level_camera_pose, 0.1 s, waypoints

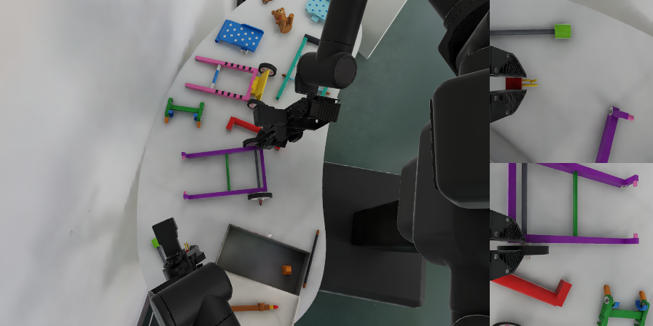R 46 897 291, -48 88 -4, -9 0 100, 12. L -153 911 -27, -11 97 23, 92 1 40, 17. Camera 963, 0 97 24, 100 0 0
R512724323452588496491500600012 L462728243489597523592501540017

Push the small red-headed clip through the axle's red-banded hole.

R512724323452588496491500600000 L462727246484597521580501559000
